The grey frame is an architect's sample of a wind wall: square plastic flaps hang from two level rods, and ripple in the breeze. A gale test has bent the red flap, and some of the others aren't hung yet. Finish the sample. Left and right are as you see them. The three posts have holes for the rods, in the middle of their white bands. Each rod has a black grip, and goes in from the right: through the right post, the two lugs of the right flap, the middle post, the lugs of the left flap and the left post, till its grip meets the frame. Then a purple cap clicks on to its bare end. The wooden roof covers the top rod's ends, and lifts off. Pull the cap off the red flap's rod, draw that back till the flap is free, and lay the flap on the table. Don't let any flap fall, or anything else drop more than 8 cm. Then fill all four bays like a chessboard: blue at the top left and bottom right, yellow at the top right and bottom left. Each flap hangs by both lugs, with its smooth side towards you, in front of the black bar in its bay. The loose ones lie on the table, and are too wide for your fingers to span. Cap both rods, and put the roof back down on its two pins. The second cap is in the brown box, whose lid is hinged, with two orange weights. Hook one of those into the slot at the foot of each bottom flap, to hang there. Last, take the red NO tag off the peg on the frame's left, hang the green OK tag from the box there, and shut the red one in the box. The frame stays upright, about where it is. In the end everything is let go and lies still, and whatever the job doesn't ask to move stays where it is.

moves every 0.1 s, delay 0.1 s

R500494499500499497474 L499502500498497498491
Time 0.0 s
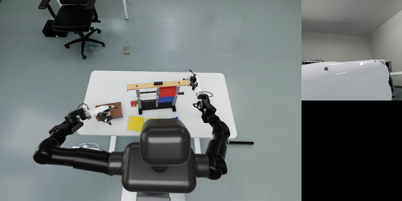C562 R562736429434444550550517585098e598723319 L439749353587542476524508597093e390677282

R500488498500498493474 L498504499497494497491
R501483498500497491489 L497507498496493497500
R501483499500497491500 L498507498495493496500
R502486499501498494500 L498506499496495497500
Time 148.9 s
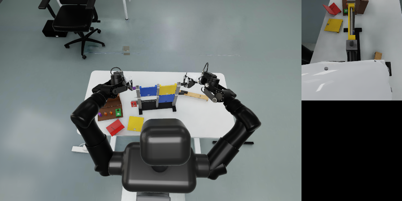C562 R553724397435576495491499600017e604667313 L470723390550586489490518598017e436645312

R497499499 L506500498
R497500499 L506500498
R498500499 L506500498
R498500499 L506500498
R497500499 L506500498
R497500499 L506500498
R497500499 L506500498
R498500499 L506500498
R498500499 L506500498
R497500499500499500525 L506500498499502499525
R497500499500499500525 L506500498499502499525
R498500499500499500515 L505500499500501499516
R504501501500501500505 L500501500500500500505
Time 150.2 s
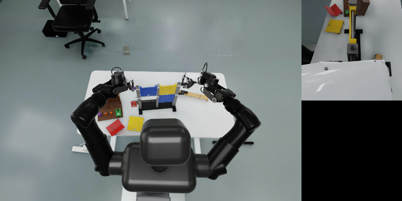C562 R551724397435575494490498599030e604667313 L471723390551585488492519598030e436645312

R504501501
R504501501
R504501501
R505501501
R504501500
R504501500
R504501501
R508496501 L497496500
R511492502 L494492501
R513489503 L492488503
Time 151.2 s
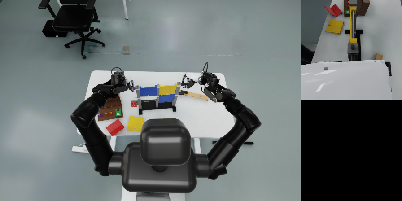C562 R552723397434575494490499599031e604666313 L471723389551585487492520598031e436645312

R514489502 L491487503
R514488502 L492487503
R510493502 L495491503
R506497502 L495495502
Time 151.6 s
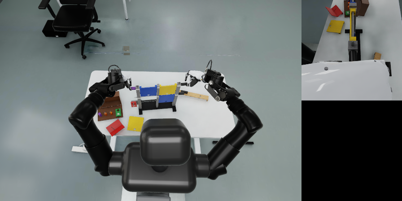C562 R556718397434575495490498600031e605666311 L468718390551585487492519598031e434645310

R504500501 L493496501
R504500501 L492496500
R503500500 L493496501
R504501500 L494496500
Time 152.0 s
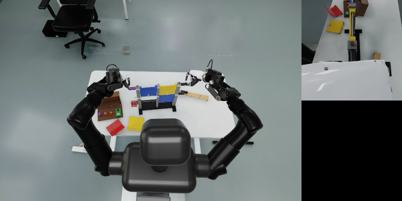C562 R556718397434575495490498600031e605666311 L466718390551585487492519598031e433645310

R503501500 L495496500
R502501500 L495496501
R502501500 L495497501
R502501500 L495497501
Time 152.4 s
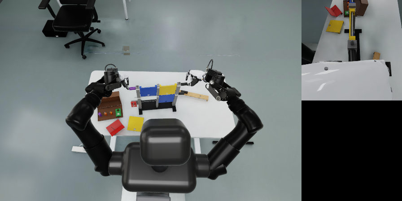C562 R556718397434575495490498600031e605666311 L464717390551585487492520598031e432645309

R502501500 L495497501
L495496501
L495496501
L495496501
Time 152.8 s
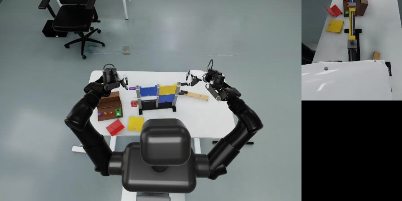C562 R556718398434575495491498600031e605666311 L463716389551585487492520598031e431645309

L495497501
L495497501
L496497501
L497497501
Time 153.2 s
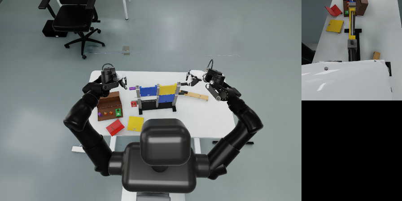C562 R557718397434575495491498600031e605666311 L461716389551585487492520598031e430645308

L498498501
L499498501
L499498501
L499498501
L499498501
L499498501
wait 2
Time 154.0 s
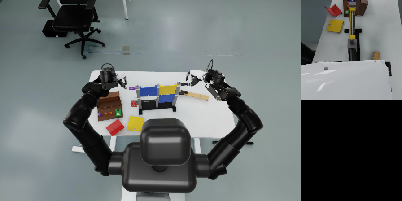C562 R557718397434575495491498600031e605666311 L461715390551585488492519598031e430645308

hold
L497508499e498502501
L492528496499502503500e495506505
L487553489497505506500e490513511
L488572478495508505500e485518514
L493579467495512503500e483521514
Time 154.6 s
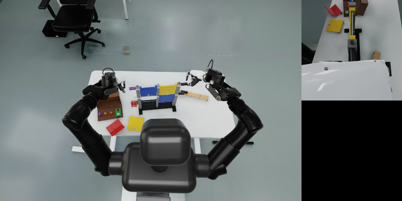C562 R557718397434575495491498600031e605666311 L457728388545588485496519598031e427648310

L500576457495514501500e482522513
L507565453495514498500e483521510
L511548456495513496500e486518507
L509529469496508497500e491512504
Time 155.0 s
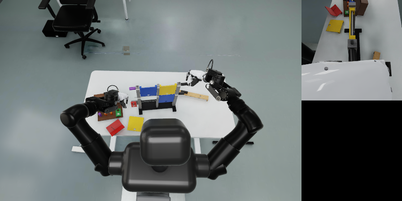C562 R557718397434575495491498600031e605666311 L458757371540587471518523596031e421656315

L504513486498503498500e496506502
L502503496
hold
hold
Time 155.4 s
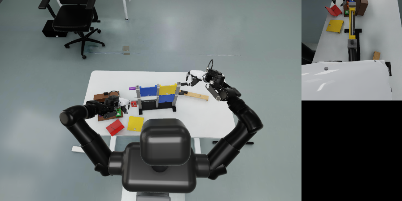C562 R557718397434575495491498600031e605666311 L459760367541586469520525595031e419658316

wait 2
L500504500500501500500e501502502
L498515500502505501500e502507507
L497529498504510501500e503514513
L499541490503515500500e504521518
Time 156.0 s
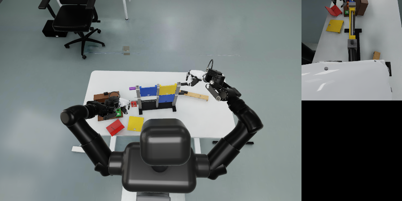C562 R557718397435575495491498600031e605666311 L459763368538587470525522594031e419660317

L503547478502520498500e504527520
L507549465500523496500e504531520
L511547454497525494500e504532518
L512540449496523493500e503531515
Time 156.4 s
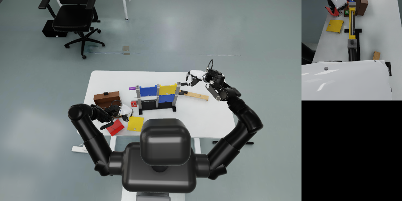C562 R557718397435575495491498600031e605666311 L462782356531587461558515580031e421670325

L510529453495519494500e502525511
L507518467496512496500e502516506
L502508486498504498500e501508503
L500503496
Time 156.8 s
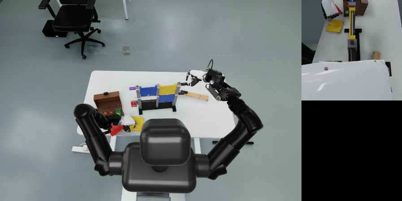C562 R557718397435575495491498600031e606666311 L465790343528583452572514568031e421678328

hold
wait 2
R514502503500500502500
R529503506500500504500
R536504508500501505500
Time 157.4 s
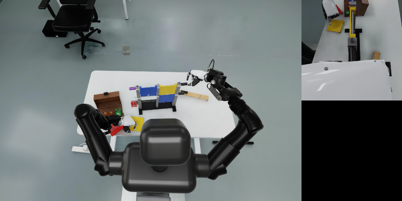C562 R560718398433574494490498599031e606667311 L465790343529583452572514567031e421678328

R518517504500501504500
R501531500500501504500
R493534497499500504500
R492533497
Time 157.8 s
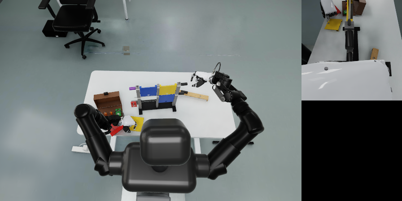C562 R566726400429570496491497600031e609671311 L465791343529583452572514567031e421678328

R489533497500500502500
R487532495499499503500
R491521496
R492516498
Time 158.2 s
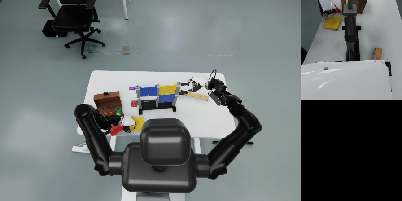C562 R562739399426568495492498600032e610676313 L465791343529583452572514567031e421678328

R491515499
R492516497500499501500
R493513498
R494511498500499501500
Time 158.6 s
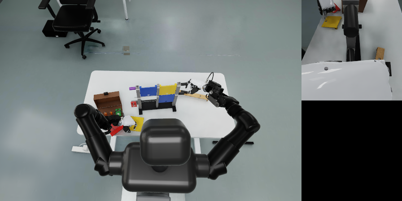C562 R560744398426567496492497600032e610678314 L465791343529583452572514567031e421678328

R494509498
R496508499
R495507499500500501500
R495507499
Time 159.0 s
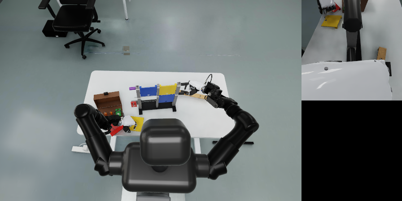C562 R559747398425566496491497600032e609679315 L465791343529583452572514567031e421678328

R495507499
R497504499
R498501499
R498499500
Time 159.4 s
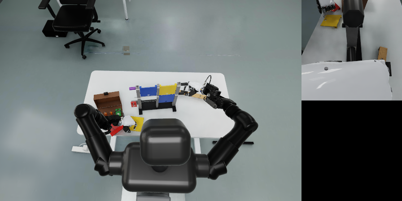C562 R558749398425566495491497600032e609680315 L465791343529583452572514567031e421679328

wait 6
R494503500 L500506500
R490507499 L500512501
R489510497 L499514499
R489510498 L499511498e488513497
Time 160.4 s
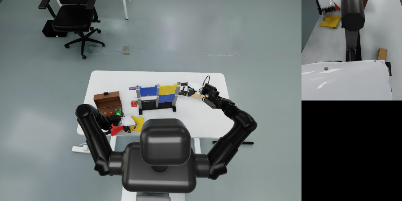C562 R556750398425566496491496600032e608680316 L465793343529583452572514568031e421681329

R489510498 L500508497e485512494
R492508498 L494506498
R496505498499499501465 L496503492
R499502499500500501465 L498501488
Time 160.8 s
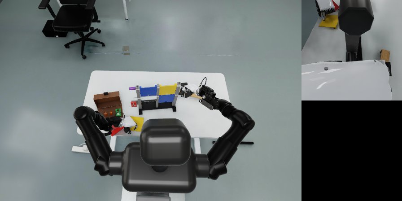C562 R552753397425566495491497600025e607682318 L465796343529583452573514567031e418684328

R501501500500500500488 L498501483e487503492
R501501500499500500488 L498500486e485504491
R501501500499500500488 L496501485
L497501485
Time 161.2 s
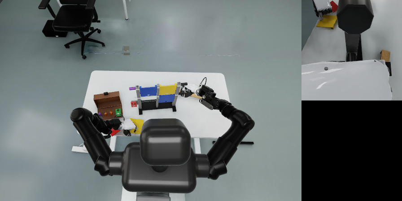C562 R552753397424565495491497600017e607682318 L465796338529583452573514567031e415685326

L498500483
L499500486e488504491
L499501487e486506490
L496503487
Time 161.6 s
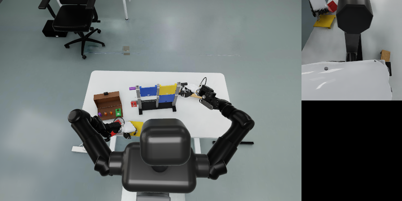C562 R552753397424565495491497600017e607682318 L465796332529583452573514567031e412686324

L497503487
L499502489
L499502492
L499498495e490501492
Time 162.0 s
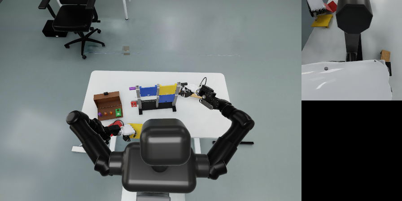C562 R552753397424565495491497600017e607682318 L465797329529583452572514567031e410687322

L499494496e489498490
L497494496
L498494498
L499494499
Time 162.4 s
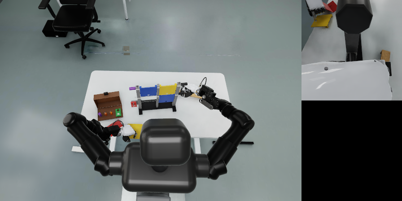C562 R552753397424565495491497600017e607682318 L465795327529583452572514568031e407687320

L499494499
L499495499
L499496499
L499496499
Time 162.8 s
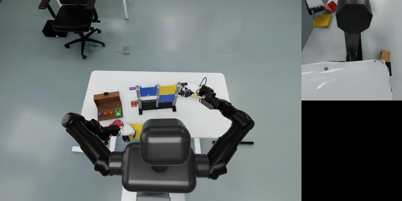C562 R552753397424565495491497600017e607682318 L465793327529583452572514568031e406685319

L499495499
L499495499e495497494
L499495499e495497494
L499496498
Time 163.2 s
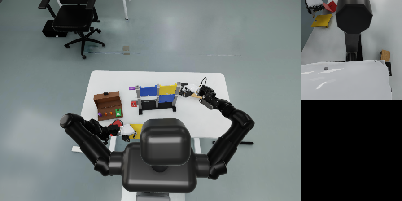C562 R552753397424565495491497600017e607682318 L465791327529583452572514567031e406684318

L499496498
L499495498
L499496499
L499498499
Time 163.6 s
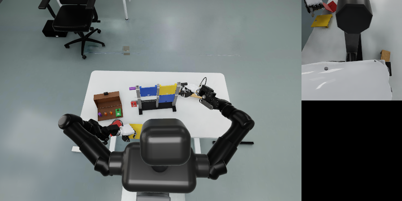C562 R552753397424565495491497600017e607682318 L465790327529583452572514568032e405683316

hold
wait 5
L500502496497496499500e497503498
L500506484489486498500e490511491
L501510468478475496500e482520483
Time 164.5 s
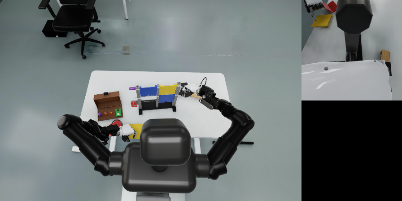C562 R552753397424565495491497600017e607682318 L465790325534579450567517572032e402685314

L499511455471469495500e477523475
L497509451469468495500e478521471
L497505456472472495500e482515472
L497502470481482497500e488509480
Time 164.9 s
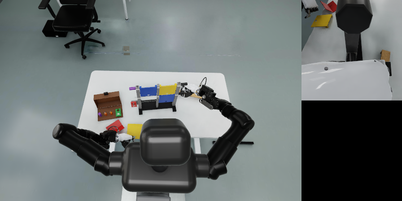C562 R552753397424565495491497600017e607682318 L466792309563553444536544582032e396691306

L498501486492493499500e495503491
L499501496
hold
hold
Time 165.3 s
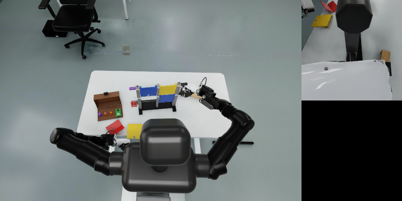C562 R552753397424565495491497600017e607682318 L465793305567549444531550581032e394693302

hold
L500501500499498500500e500501500
L500503500496496500500e500503499
L500505499493493500500e499507498
L500508498491490499500e498510497
L501510496488487499500e498513496
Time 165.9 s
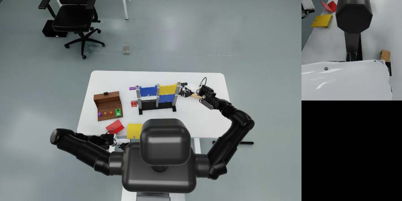C562 R552753397424565495491497600017e607682318 L466794306572545447525555580032e393694302

L503511496485484498500e498516494
L504511495482481496500e497518492
L505510496481479495500e497519489
L506509498480477494500e497519487
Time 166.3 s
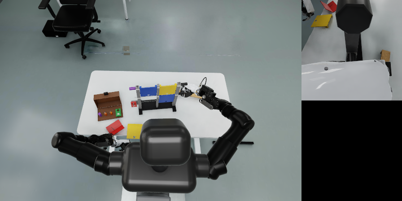C562 R552753397424565495491497600017e607682318 L467797306586530459509570571032e393700299

L506508500479475493500e497520485
L505506504480474491500e497519482
L503505507481473490500e497518481
L499504510481471489500e498516480
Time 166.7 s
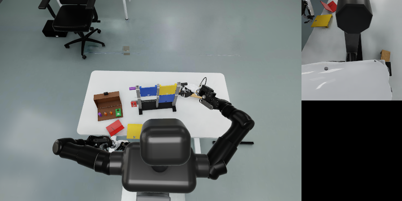C562 R552753397424565495491497600017e607682318 L470798311599508493496588548032e391708292

L496503514483471489500e498515479
L491503517485473490500e499513478
L487503517487474490500e499511479
L483504516489476491500e500509481
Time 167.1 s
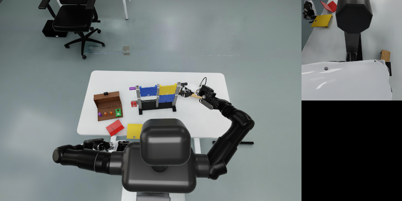C562 R552753397424565495491497600017e607682318 L468798319596496528496595530032e391713285

L482503515492479492500e500507483
L483503512494482494500e500505485
L486503508495487496500e500504489
L492502504497492497500e500502493
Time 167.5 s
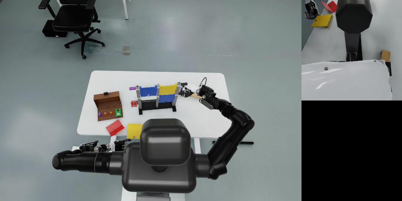C562 R552753397424565495491497600017e607682318 L461798326583490554499598519032e391715279

L497501501499497499500e500502497
hold
hold
hold
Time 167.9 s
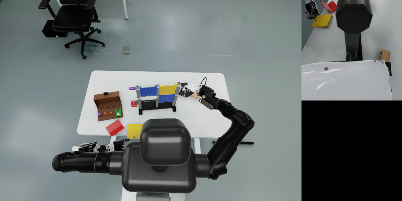C562 R552753397424565495491497600017e607682318 L459799327581490558500598518032e391716277

hold
L505500504
L508500508
L510498511
L509498511
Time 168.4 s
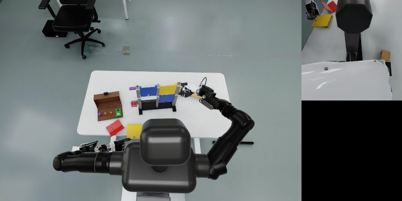C562 R552753397424565495491497600017e607682318 L461799329581491558499599517032e392717278

L509498509
L508499508
L505499505500500499466
L502499503500500499466
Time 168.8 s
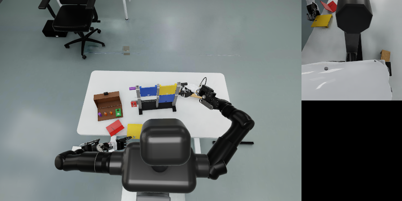C562 R552753397424565495491497600017e607682318 L464799331581490558500599517022e392718279

L499499502501500500490
L499499502
hold
hold
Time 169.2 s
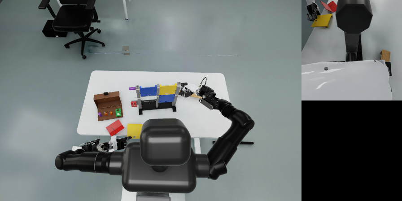C562 R552753397424565495491497600017e607682318 L464799331581490558500598518002e392718279

L499496499
L499492497
L500488497
L499486498
L499485499
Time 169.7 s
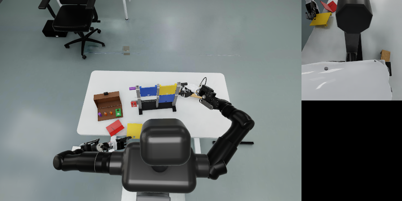C562 R552753397424565495491497600017e607682318 L464795331581489558500598518002e391716279

L498486498
L499491499
L499497499
hold
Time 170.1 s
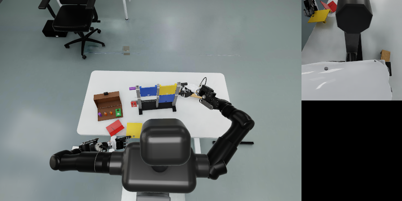C562 R552753397424565495491497600017e607682318 L464791330581490558500598518002e390712278

hold
hold
R505500500
R510500500
R514500501
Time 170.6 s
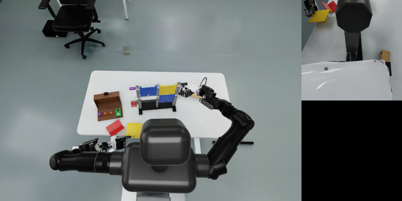C562 R553753397424565495491497600017e607682318 L464791330581490558500598518002e390712278

R515500501
R515500501
R515500501
R514500501
